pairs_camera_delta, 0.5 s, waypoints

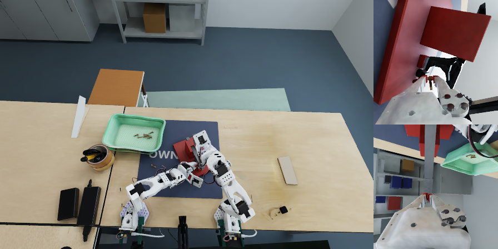R 34 82 737, -44 -40 80, -86 43 -26, 0. L 40 173 847, 72 -21 66, 23 -83 -51, 9. Camera 871, 2 -52 -85

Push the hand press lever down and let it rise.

R: position x=-13 y=-2 z=+49 rotation rx=+2.0 ry=-1.1 rz=+0.6 | L: position x=+0 y=+0 z=+0 rotation rx=+0.0 ry=+0.0 rz=+0.0 grip=-9
